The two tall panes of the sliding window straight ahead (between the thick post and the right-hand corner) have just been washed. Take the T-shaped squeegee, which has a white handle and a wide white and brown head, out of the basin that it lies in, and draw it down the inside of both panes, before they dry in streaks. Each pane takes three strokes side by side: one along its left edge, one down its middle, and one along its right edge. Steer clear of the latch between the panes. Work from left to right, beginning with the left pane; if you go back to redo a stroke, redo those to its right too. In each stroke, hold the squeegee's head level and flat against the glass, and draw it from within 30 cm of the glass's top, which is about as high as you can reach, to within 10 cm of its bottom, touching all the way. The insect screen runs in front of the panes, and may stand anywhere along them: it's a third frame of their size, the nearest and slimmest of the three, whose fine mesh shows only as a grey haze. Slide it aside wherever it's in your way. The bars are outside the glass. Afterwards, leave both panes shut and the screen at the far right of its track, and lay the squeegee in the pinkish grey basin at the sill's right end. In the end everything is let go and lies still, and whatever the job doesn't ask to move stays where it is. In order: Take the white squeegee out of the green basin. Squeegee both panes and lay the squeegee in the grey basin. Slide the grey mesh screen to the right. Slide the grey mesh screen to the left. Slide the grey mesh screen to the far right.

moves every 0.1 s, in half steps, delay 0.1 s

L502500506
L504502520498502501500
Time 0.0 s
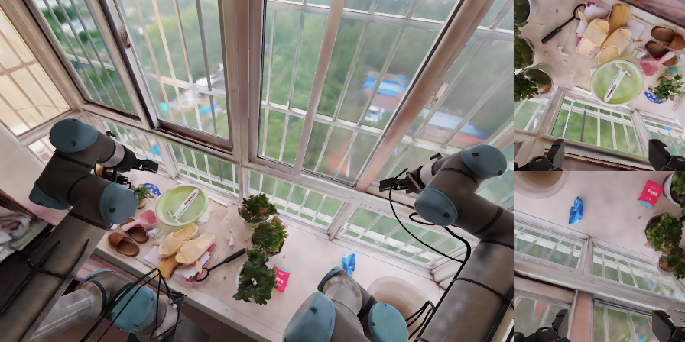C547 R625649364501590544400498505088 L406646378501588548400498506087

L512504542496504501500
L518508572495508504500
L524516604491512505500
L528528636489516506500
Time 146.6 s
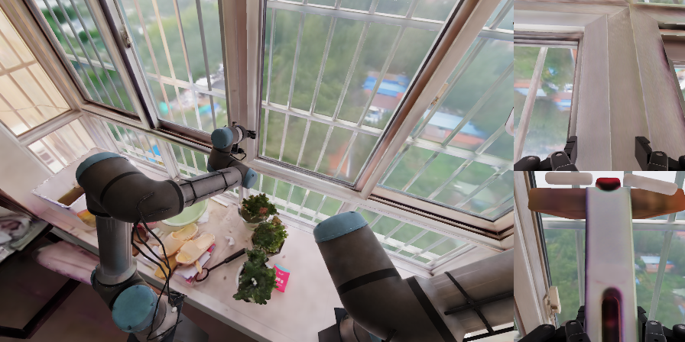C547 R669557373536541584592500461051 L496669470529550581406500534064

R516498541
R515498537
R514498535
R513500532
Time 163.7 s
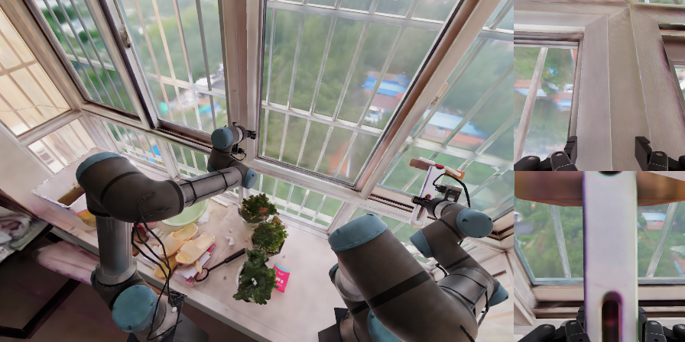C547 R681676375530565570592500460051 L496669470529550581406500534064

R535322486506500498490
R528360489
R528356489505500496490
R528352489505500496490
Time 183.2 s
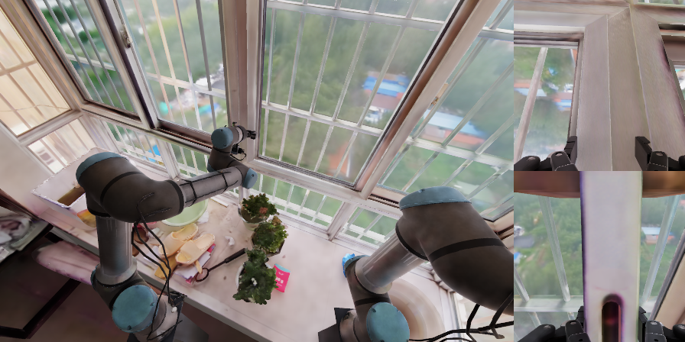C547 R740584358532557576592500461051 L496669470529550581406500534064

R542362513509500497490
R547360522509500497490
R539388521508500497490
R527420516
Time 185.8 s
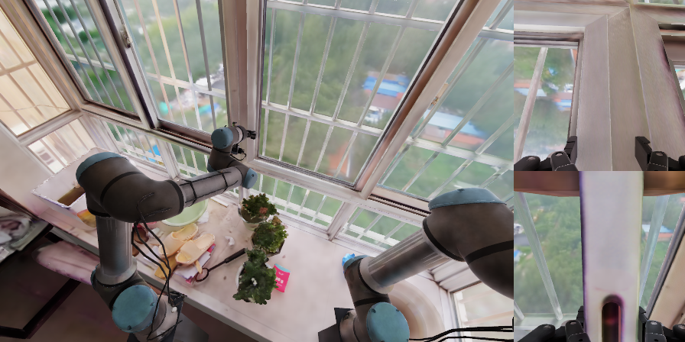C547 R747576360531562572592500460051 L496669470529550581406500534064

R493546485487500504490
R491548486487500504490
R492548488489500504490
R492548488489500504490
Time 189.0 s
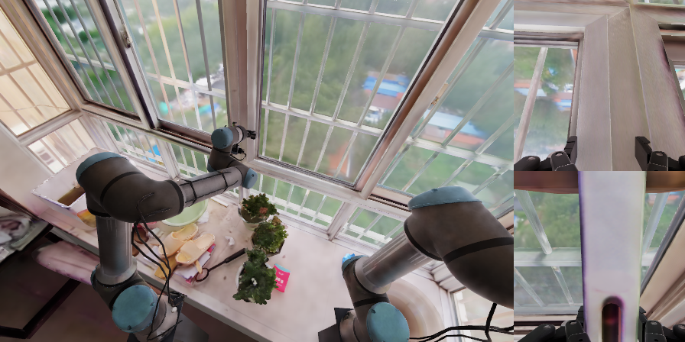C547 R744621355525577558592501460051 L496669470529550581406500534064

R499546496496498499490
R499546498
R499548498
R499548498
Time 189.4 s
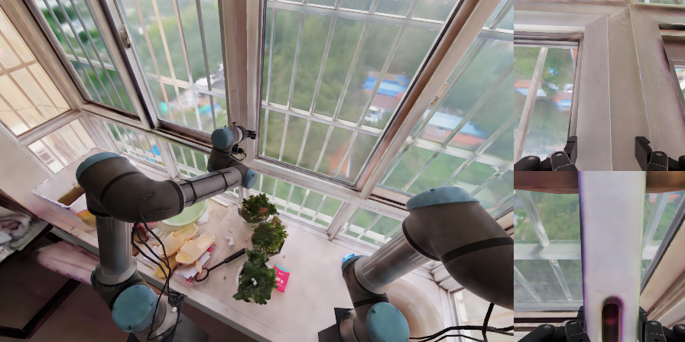C547 R744626354525578557592500460051 L496669470529550581406500534064

R497540499498500501490
R497540497
R497540497496500501490
R499542496
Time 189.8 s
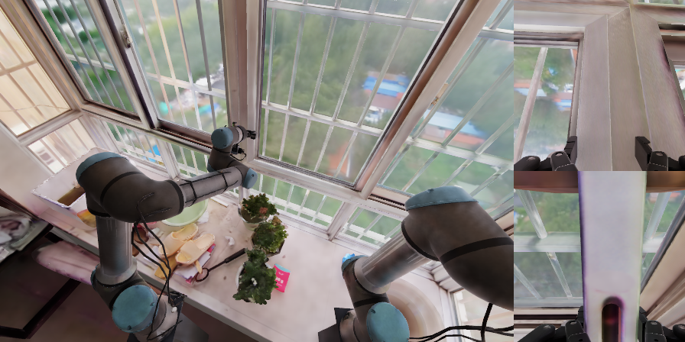C547 R744632354524579557592500460051 L496669470529550581406500534064

R499546496
R499546498
R499548498496500501490
R499548498
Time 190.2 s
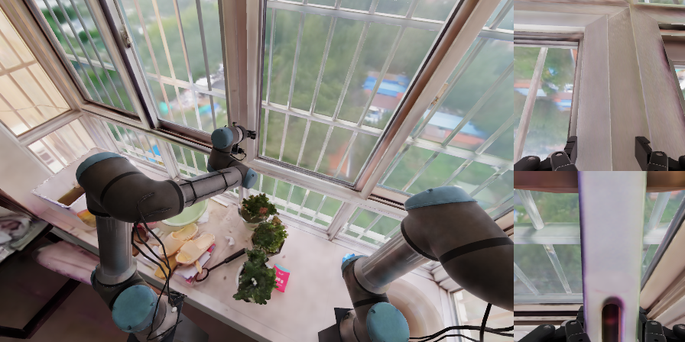C547 R744637354524579556592500460051 L496669470529550581406500534064

R499540498
R499540498
R499542498
R499544496496500501490
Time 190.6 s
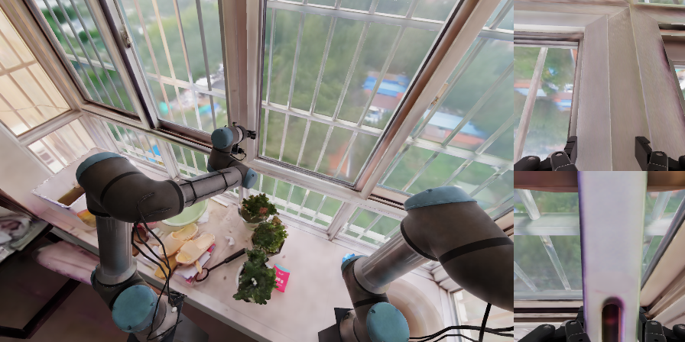C547 R744643354523580555592501460051 L496669470529550581406500534064

R499546496
R499548496
R499550498
R499550498496500499490
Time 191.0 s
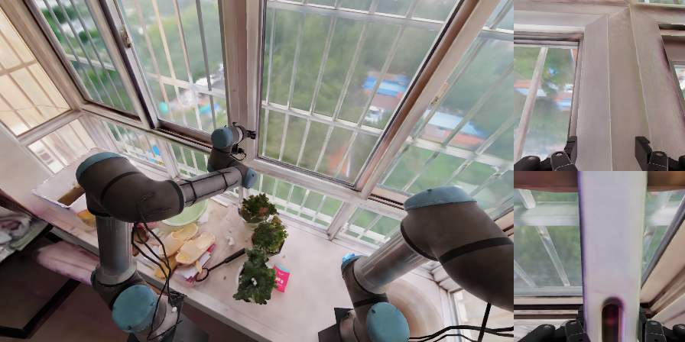C547 R744648354523581554592501460051 L496669470529550581406500534064

R499544498
R499544498
R499544498
R499546498496500501490
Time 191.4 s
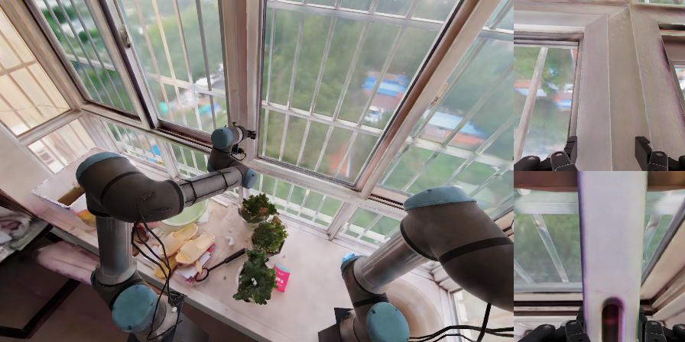C547 R743654354523581553592500460051 L496669470529550581406500534064

R501548497
R501550497
R501550497
R499552498496500501490
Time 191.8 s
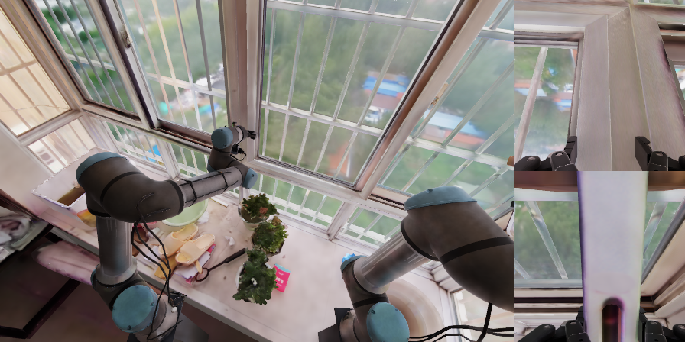C547 R743660353523582552592500460051 L496669470529550581406500534064

R499544498
R499544498
R499544498
R501546497496500501490
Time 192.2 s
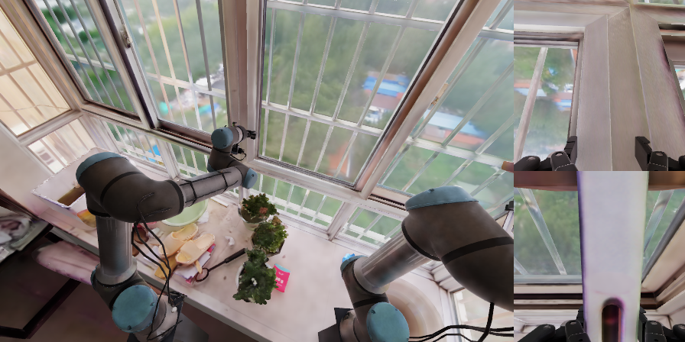C547 R743665353522583551592500460051 L496669470529550581406500534064

R501548496
R501550496
R499552496
R499552498496500501490
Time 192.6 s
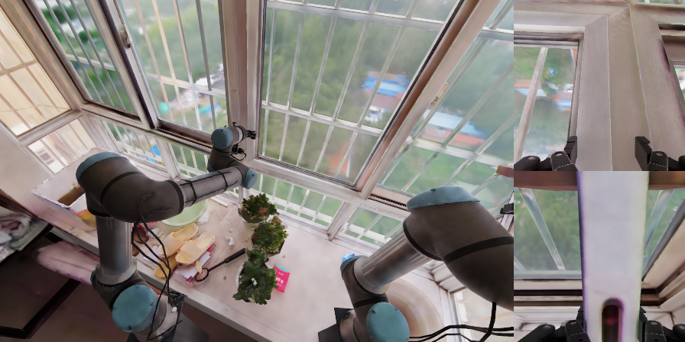C547 R743670353522583550592500460051 L496669470529550581406500534064

R499544498
R499544498
R499544498
R499546498497500503490
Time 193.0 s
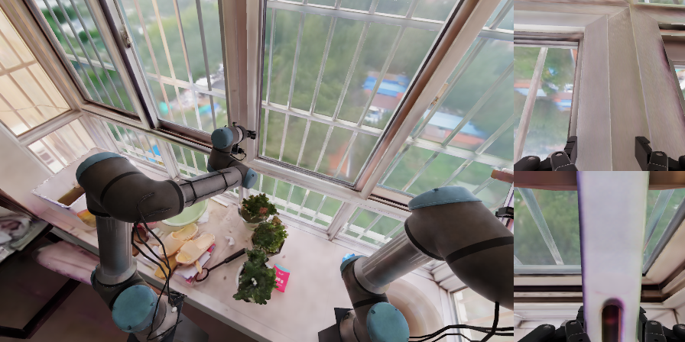C547 R743676353522584550592500460051 L496669470529550581406500534064

R501548497
R501550497
R501550497
R499552498496500501490
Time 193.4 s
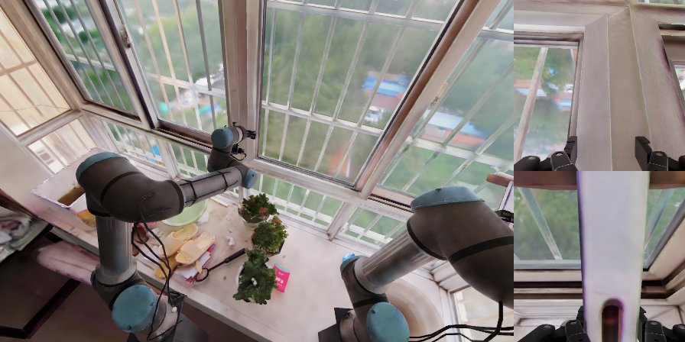C547 R743681353521585549592500460051 L496669470529550581406500534064

R499544498
R499544498
R499544498
R499546498
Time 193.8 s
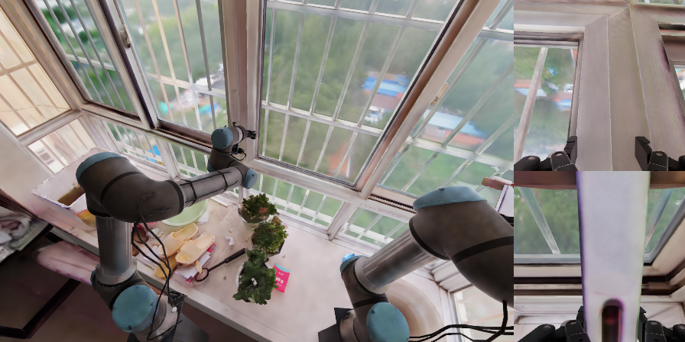C547 R743687353521585548592500460051 L496669470529550581406500534064

R499548498496500501490
R501550496
R501550496
R501552496
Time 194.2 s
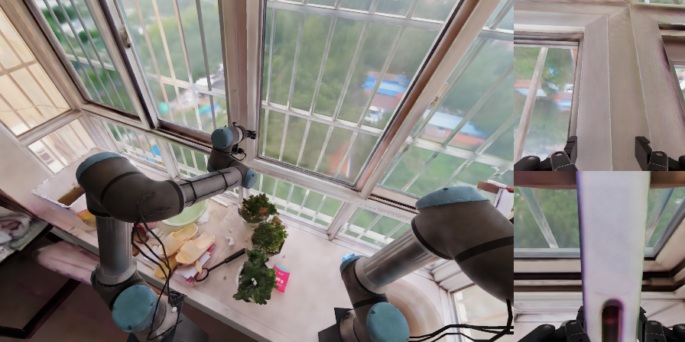C547 R743693352520586547592500460051 L496669470529550581406500534064

R499544498496500501490
R499544498
R499544498
R499546498
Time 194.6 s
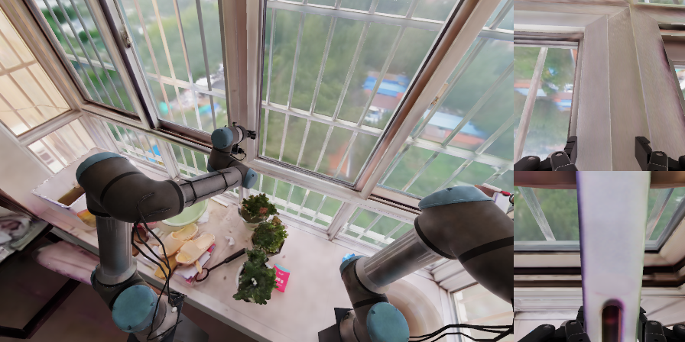C547 R743698352520587546592500460051 L496669470529550581406500534064

R499548498496500501490
R499550498
R499550498
R501552497496500501490
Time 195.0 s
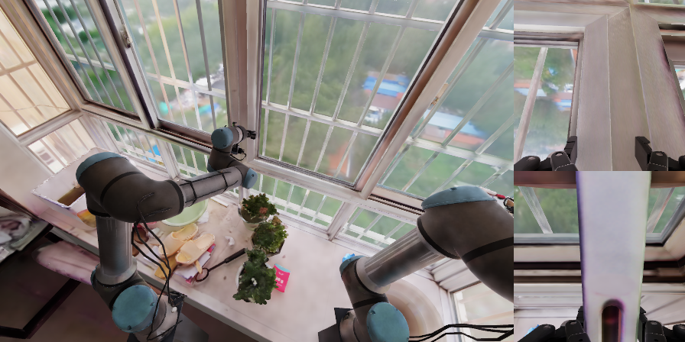C547 R743704352519587545592500460051 L496669470529550581406500534064

R501544497
R501544497
R499544498496500501490
R499546498
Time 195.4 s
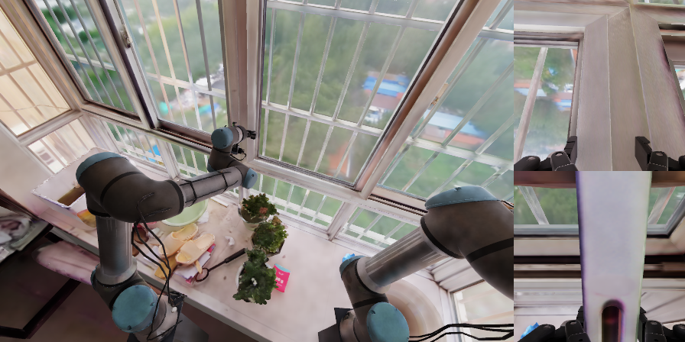C547 R743710352519588544592500461051 L496669470529550581406500534064

R499548496
R499550496496500501490
R499552496
R499552498
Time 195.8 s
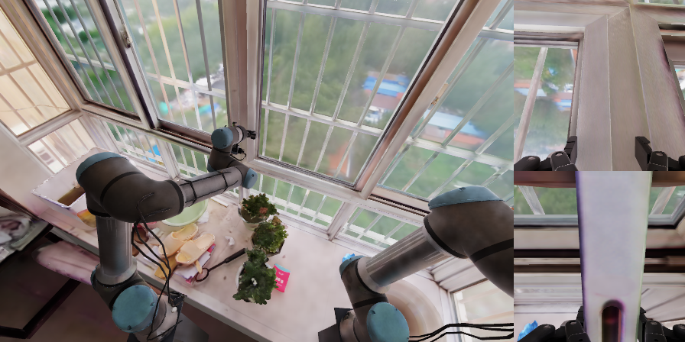C547 R743715352519588543592500461051 L496669470529550581406500534064

R499544498
R499544498496500501490
R499544498
R501546497
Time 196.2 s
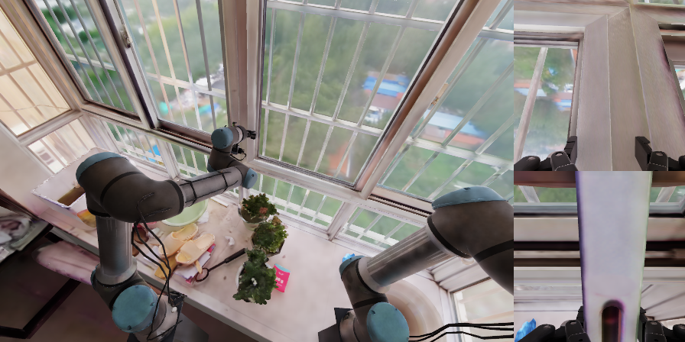C547 R742721351518589542592500461051 L496669470529550581406500534064

R501548497497500503490
R501550497
R499550498
R499550498496500501490
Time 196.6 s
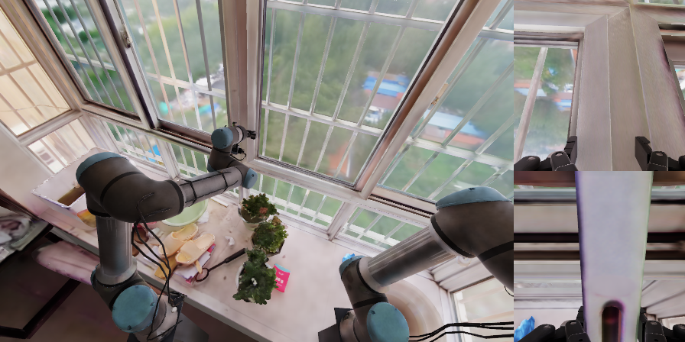C547 R743726351518589541592500461051 L496669470529550581406500534064

R499544498
R487496468
R475450439
R476442441
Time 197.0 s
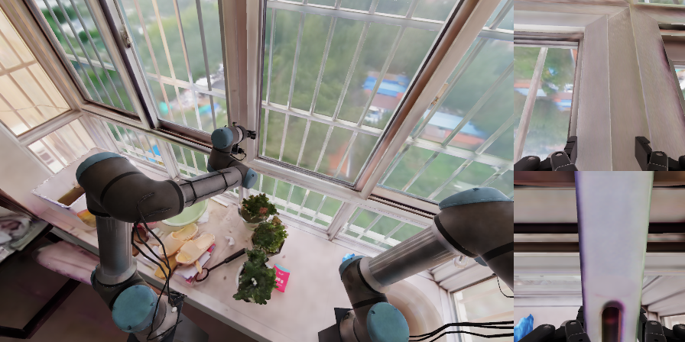C547 R741728349517590540592500461051 L496669470529550581406500534064

R482448451
R488466470
R494482483
R497490491
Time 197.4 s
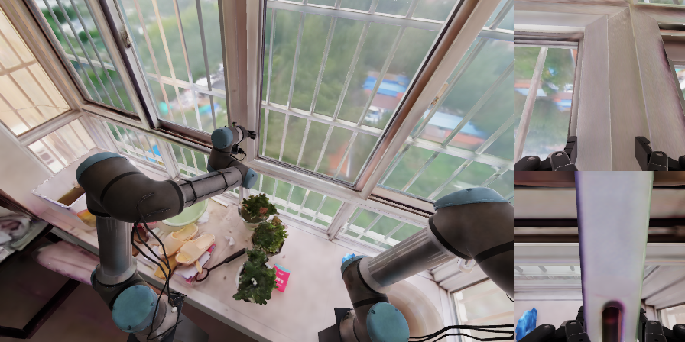C547 R739723344517590540592500461051 L496669470529550581406500534064

R500494494
R501496497
hold
hold
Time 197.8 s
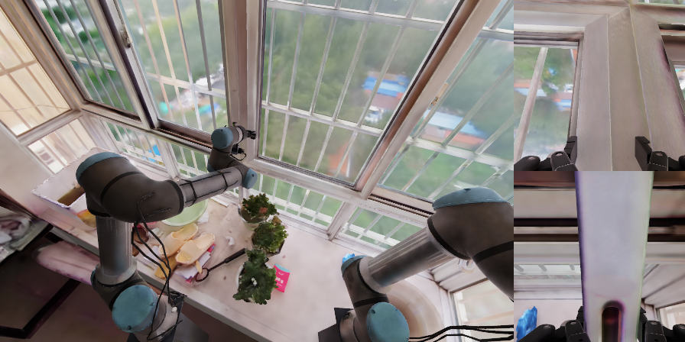C547 R739722343517590540592500461051 L496669470529550581406500534064

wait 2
R497500491 L504500499500504500500
R491500480 L505500496500508500500
R487502468 L509500495500514500500
R480502460 L509498495500516500500
R479502456 L509500495500518500500
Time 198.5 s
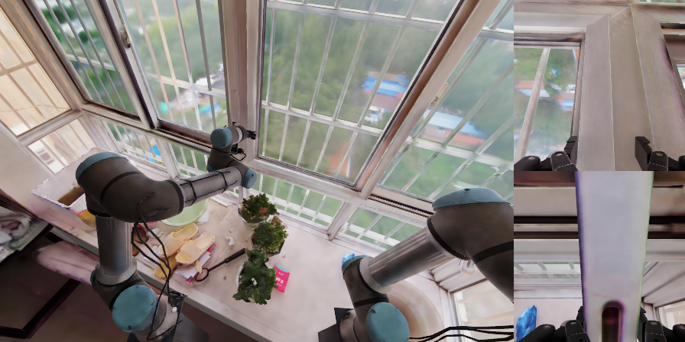C547 R738722340518590540592500461051 L498669469533551580408500538064

R478502454 L511500494500520500500
R479502456 L509500497502518499500
R479504456 L509500497502514499500
R479506456 L508500497500510500500
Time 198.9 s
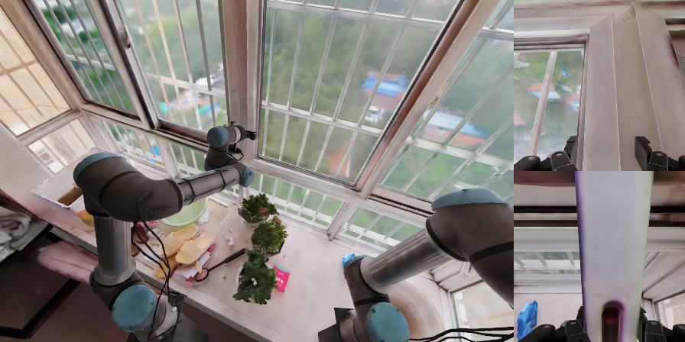C547 R736722336518590540592500461051 L499669469539550577411500545064

R479508456499500503490 L508500497
R477508455 L506500498
R477508455 L506500498
R477508455 L506500498
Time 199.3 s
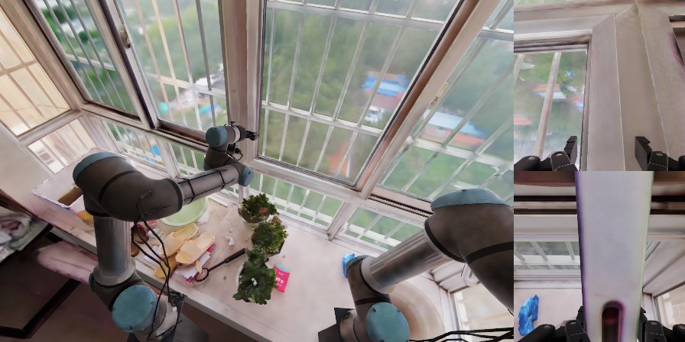C547 R734723330517590539592500461051 L499669468540550576412500547064

R482508464 L506500498
R480512465496500501490 L508500497
R480516466 L511500496
R480520465494500502490 L511500496
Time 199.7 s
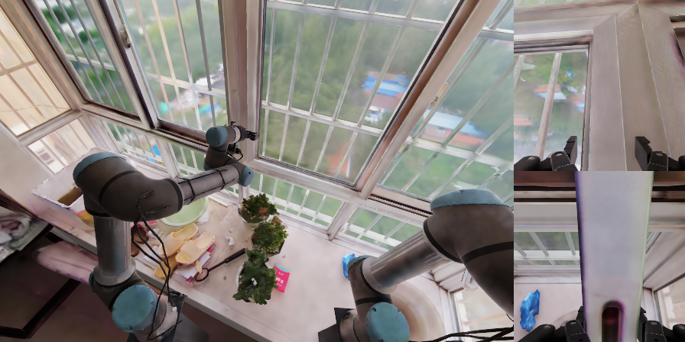C547 R732724326517591539592500461051 L500669468540551576412500547064

R478524461493500504490 L513500496
R478524461493500504490 L515500495
R479524463493500504490 L513500496
R478526467493500504490 L523500492
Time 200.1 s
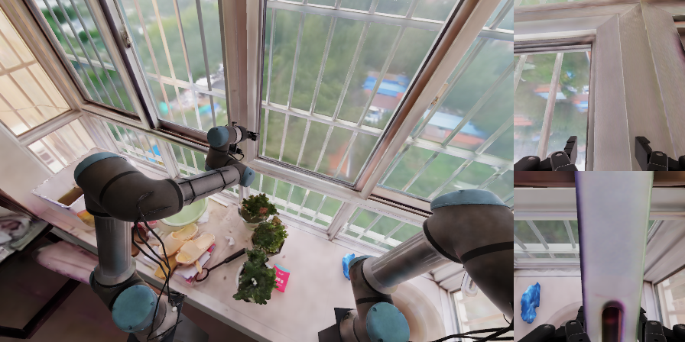C547 R729726321515592536592500461051 L501669467540551576412500547064

R480526471493500504490 L530500488
R481528475493500504490 L537500485
R484528476493500504490 L545500483
R484530478493500504490 L546500480
